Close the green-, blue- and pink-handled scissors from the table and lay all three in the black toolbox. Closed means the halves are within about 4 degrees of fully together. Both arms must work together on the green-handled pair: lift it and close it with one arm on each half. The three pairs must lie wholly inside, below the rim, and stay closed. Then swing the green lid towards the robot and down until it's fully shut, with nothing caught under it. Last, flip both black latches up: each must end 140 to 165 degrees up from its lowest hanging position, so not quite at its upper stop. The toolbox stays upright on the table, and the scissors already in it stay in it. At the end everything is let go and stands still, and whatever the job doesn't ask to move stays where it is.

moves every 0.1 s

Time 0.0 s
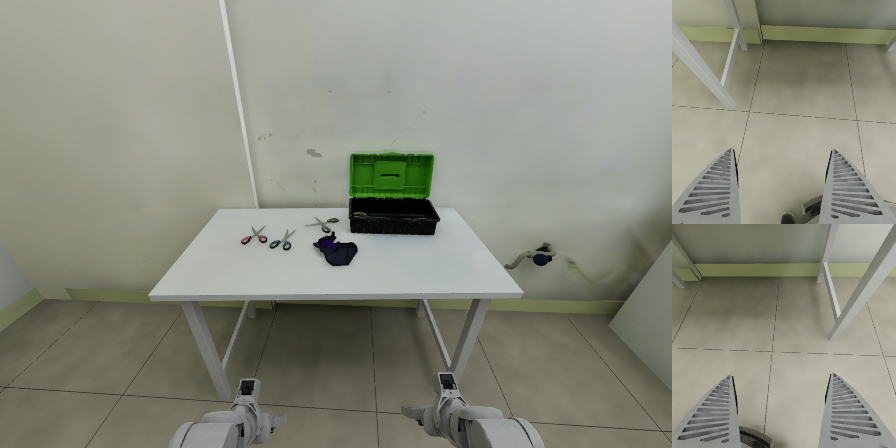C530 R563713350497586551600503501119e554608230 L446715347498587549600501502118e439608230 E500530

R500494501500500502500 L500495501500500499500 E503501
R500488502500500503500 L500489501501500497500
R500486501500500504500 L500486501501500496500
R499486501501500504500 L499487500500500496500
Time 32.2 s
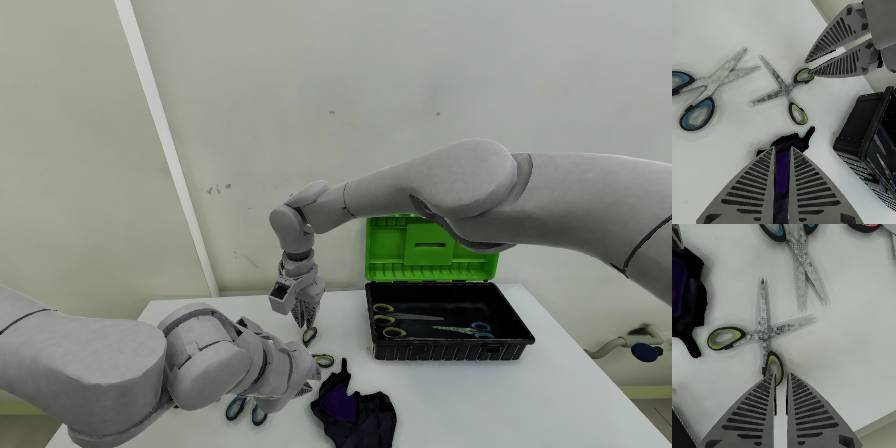C530 R479650375501600506409498541014e544539322 L488639333527587541568453557017e395523298 E500530

R499516499
R501512499
R500508499
R499507498
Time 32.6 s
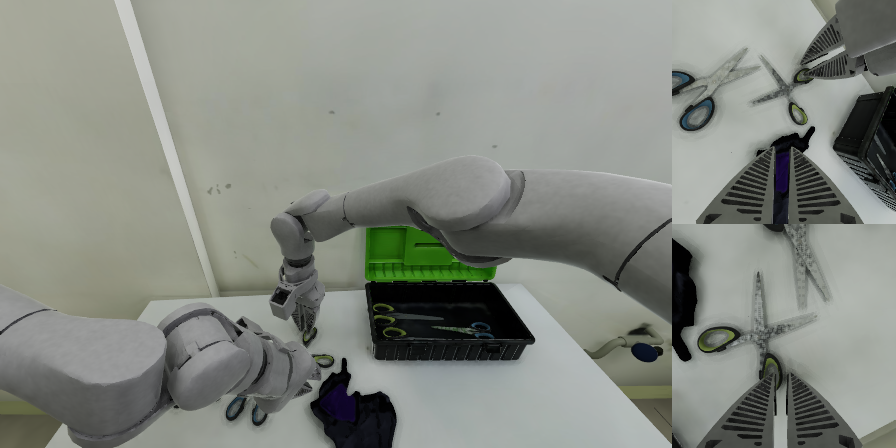C530 R479654375501600506409498542014e544543321 L488639333527587541568453557017e395523298 E500530

R500505498500499499485
R500503498500499499485
R500501498499499499494
R501501499499499500495
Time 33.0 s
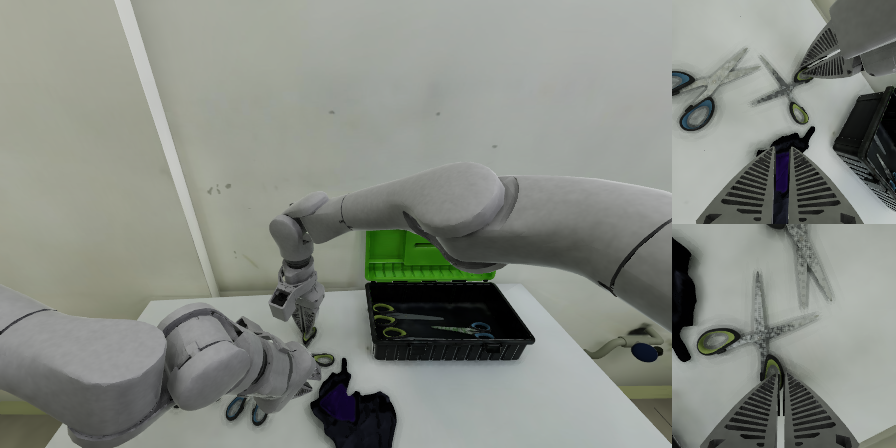C530 R479654375502600506409499541005e543544320 L488639333527587541568453557017e395523298 E500530

R499501498500499500495
R500495498500501500495 L499500501
R502489499500503500495 L499501503
R503484501500505501495 L499501504e502497502
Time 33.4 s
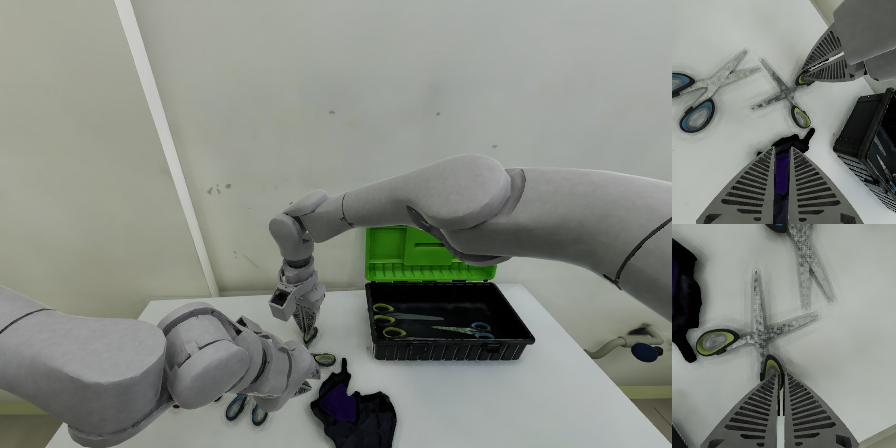C530 R480653374502600506410499543005e544542321 L487639333526587541568453557017e395523298 E500530

R502483501500505501495 L499501504
R501488502500504501495 L500500503
R503493500500510500495 L500502503
R507495499500517500495 L499503506
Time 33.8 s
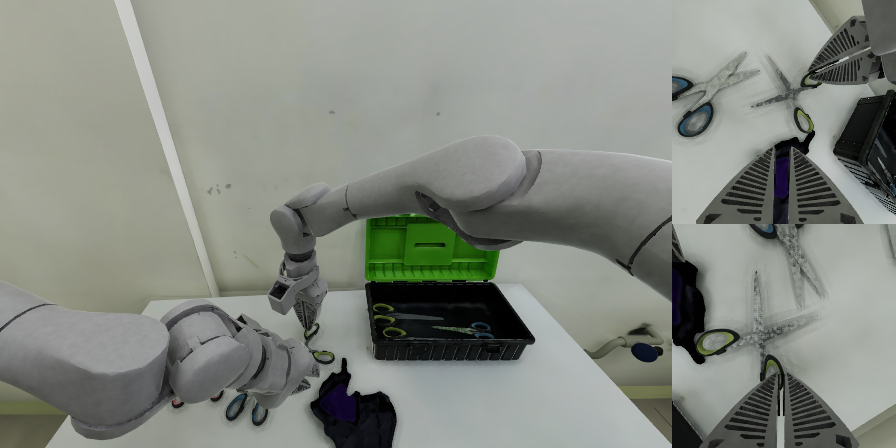C530 R482649374503600506415499553005e546537322 L487639335526588541568453557017e395522298 E500530

R506496499500512500495 L499501505
R506496501500510501495 L499500505
R504496500500513501495 L500501506
R505496500500513501495 L500501506
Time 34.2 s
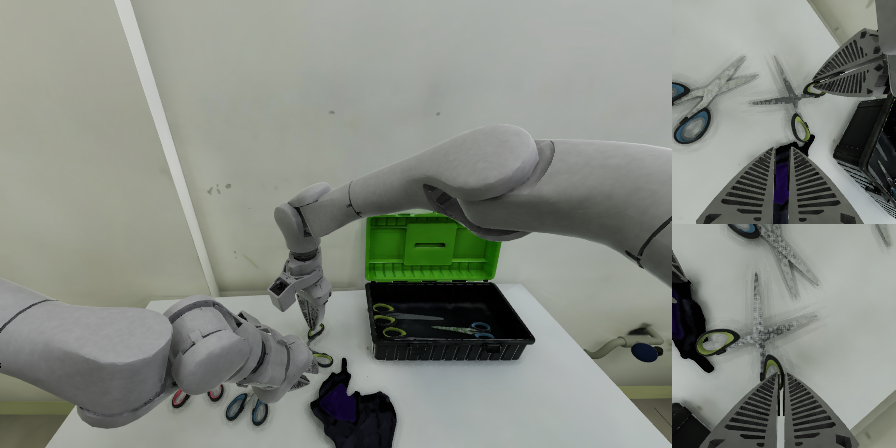C530 R485648374504600505426499567005e548535323 L486640337526588541568453557017e394522297 E500530

R504497500500512501495 L500500505
R505497500500512501495 L500500505
R504497500500511501495 L500500505
R504497500500509500495 L500501504
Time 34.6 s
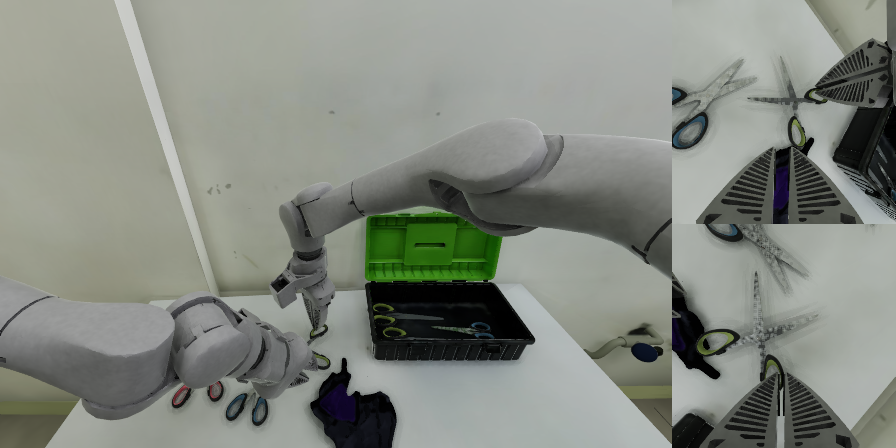C530 R487648374505600505437499577005e550534323 L485640338526588541568453557017e394521297 E500530

R503498500500508500495 L500501504
R502498499500508501495 L500500504
R501498499500507501495 L500500504
R502497500500507501495 L500500504
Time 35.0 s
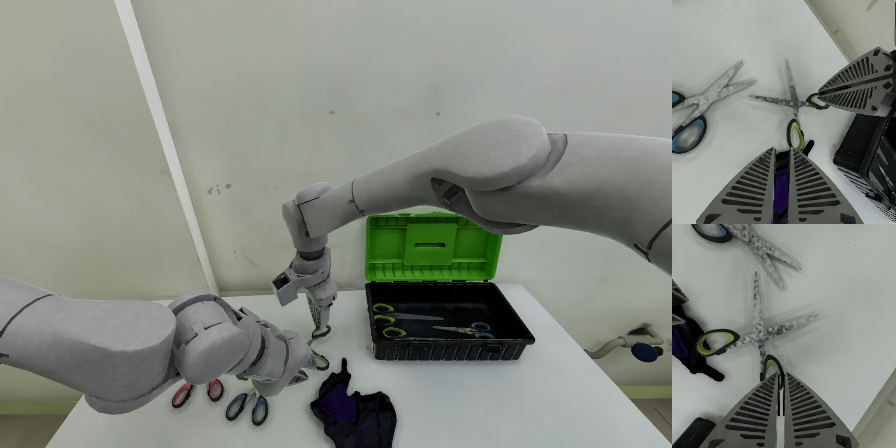C530 R489648373505600505445499583005e550534324 L485641340526588541568453557017e393521296 E500530

R501497500500506501495 L501500503e497504497
R501498500500506500495 L501499503e497504497
R500498500500505500495
R499498500500504501495 L500501501
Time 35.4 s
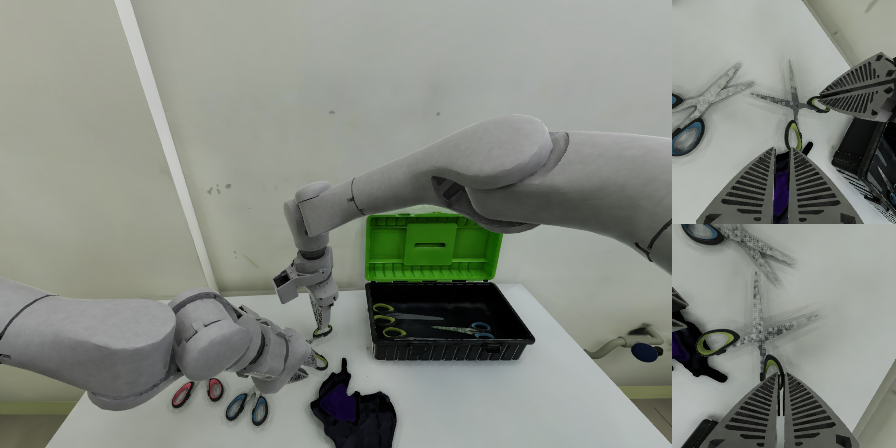C530 R490647374506600504451499587005e550533324 L485640340526587541568453557017e393522295 E500530

R500499500500504501495 L500501502
R501499499499505501495 L500500502
R500498499499505501495 L501500502
R501498500500505501495 L501500503
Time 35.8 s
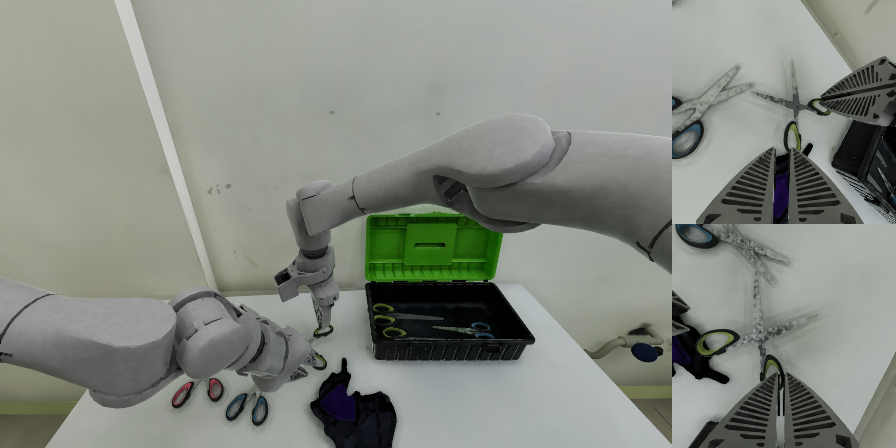C530 R491647373506600504456499590005e551533324 L485640341526587541568453557017e393522295 E500530

R501499500500505501495 L500501502
R501499499500505501495 L501501501
R500499499500505500495 L501500502
R501499499499505500495 L501500502
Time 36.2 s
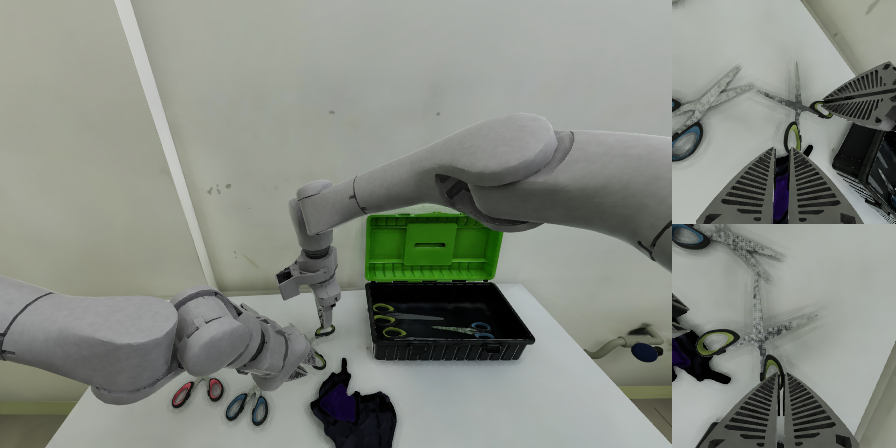C530 R492647374506600504461498592005e551533324 L484641342526588541568453557017e393522295 E500530

R499499499499504501495
R499500498
R498500498
R498500498
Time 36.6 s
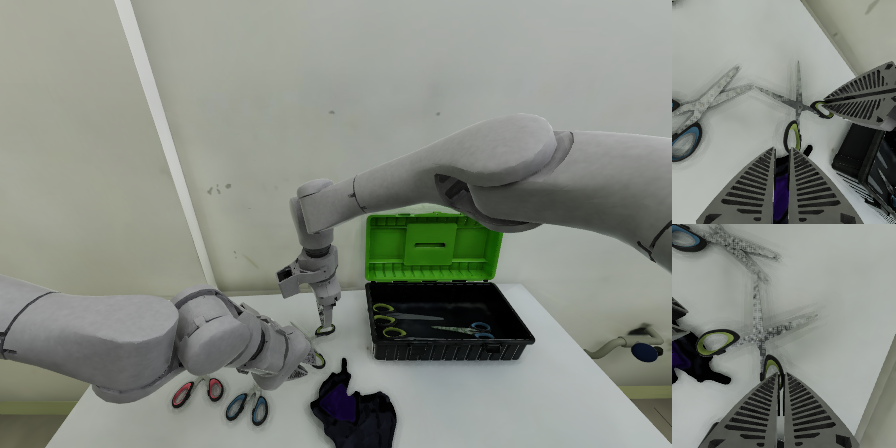C530 R493647374506600504464499593005e551533324 L485641342526587541568453557017e393522295 E500530

R498500498
hold
hold
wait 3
L500505504501498500500
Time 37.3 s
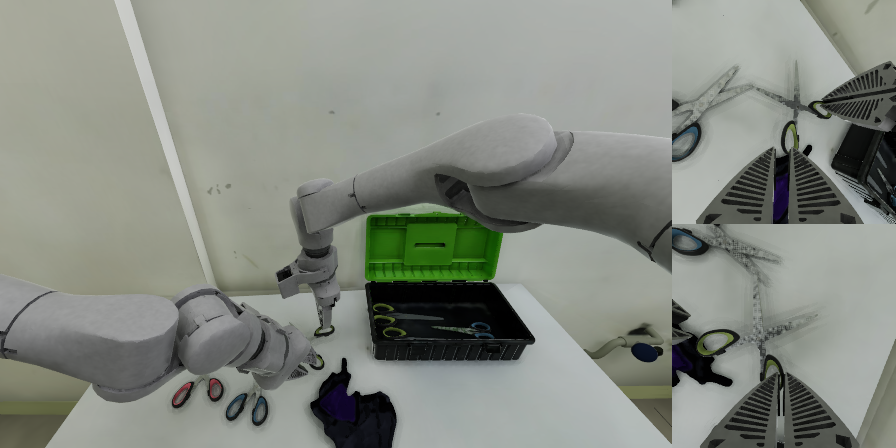C530 R492647373505600503464499593005e551533324 L485641343527587541567453557017e393522296 E500530

L500509509501495500500
L499511508500495500500
L501511504
L502511504
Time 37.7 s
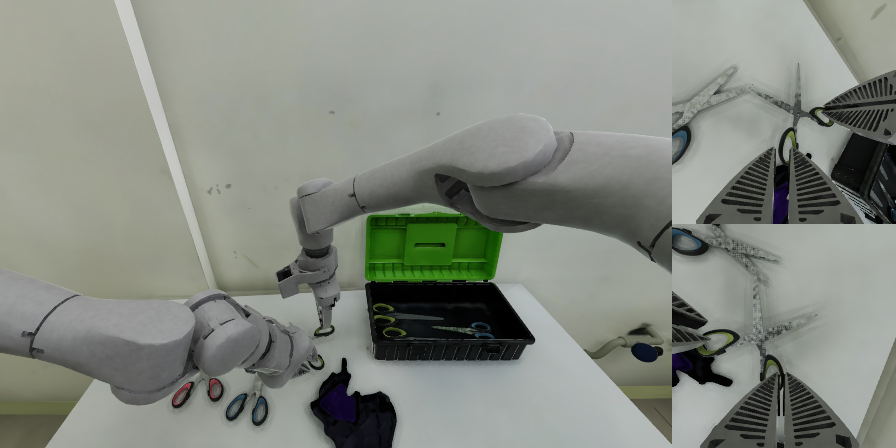C530 R492647373505600503464499593005e551533324 L485644346525587543565452559017e396525299 E500530

L502512504e502514503
L502512504e501515502
L500511498499500501490
L500505498499500501490
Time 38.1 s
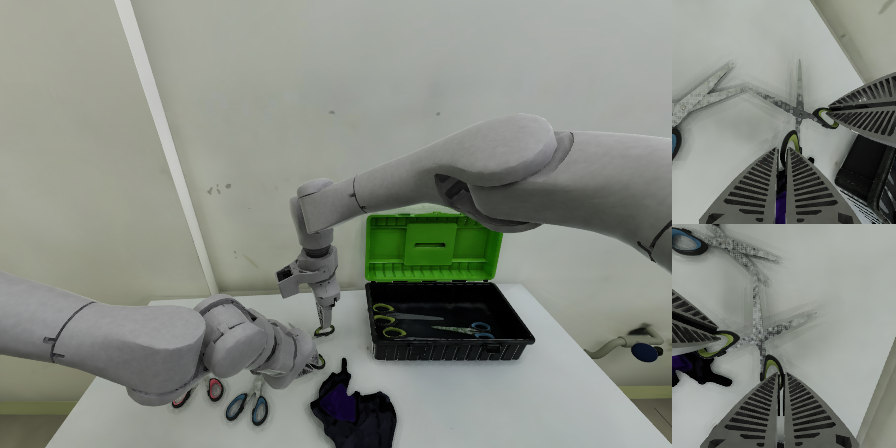C530 R492647373505600503464499593005e551533324 L486648347525587543565453560008e396529300 E500530

hold
hold
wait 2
R502495498500504500495 L500495500
R505490496500509500495 L501490499
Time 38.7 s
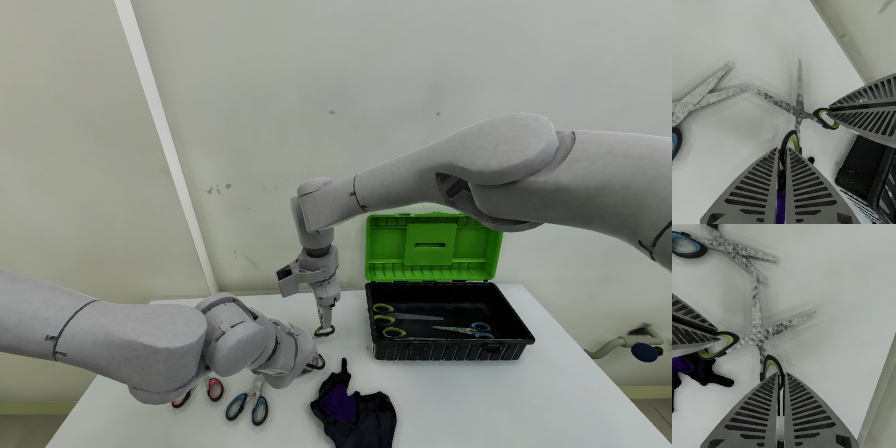C530 R493646373505600503468499595005e551533324 L486647347524587542565453560007e397528301 E500530

R507487495500511500495 L502487499500501500500
R506490497501507500495 L501489500e494497493
R506490497500508499495 L502489500e494498493
R507488495500511499495 L503489500500501499500
